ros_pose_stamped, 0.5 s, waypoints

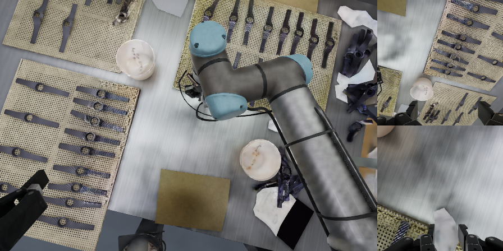R 626 173 69, -10 -14 -99, -30 95 -10, 38. L 341 457 431, 48 16 -86, -30 95 1, 88. Camera 443 226 708, 10 -2 -99, 20 -98 4
right_pose: {position: {x: 0.6256, y: 0.1734, z: 0.0689}, orientation: {x: 0.151, y: -0.985, z: 0.062, w: 0.058}}
right_gripper: {position: 0.0375}
left_pose: {position: {x: 0.3414, y: 0.4573, z: 0.4305}, orientation: {x: -0.144, y: 0.954, z: 0.046, w: 0.258}}
left_gripper: {position: 0.0876}

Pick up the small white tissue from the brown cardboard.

right_pose: {position: {x: 0.7794, y: 0.1238, z: 0.1099}, orientation: {x: -0.003, y: -0.998, z: -0.001, w: -0.061}}
right_gripper: {position: 0.0000}
